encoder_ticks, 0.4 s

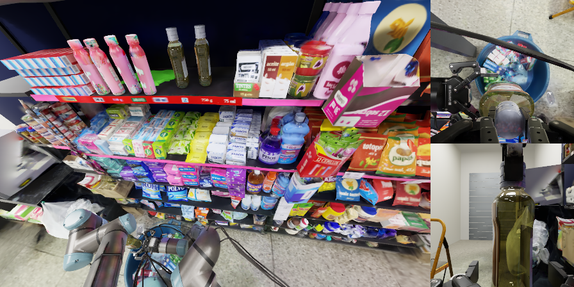R joints 150 -11 73 -241 -56 -180, 170 567 803, -7 100 0, 100 7 0, 87. L joints 127 -109 135 -116 -90 33, 168 583 923, 0 0 -100, -8 100 0, 34. Camera 80 -16 1773, 69 16 -70, 15 -99 -8
3755,1917,2875,-693,1413,-1,87,3490,809,3588,726,1024,2420,34

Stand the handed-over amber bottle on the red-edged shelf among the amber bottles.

3760,1925,2853,-678,1408,-1,47,3490,809,3588,726,1024,2420,0
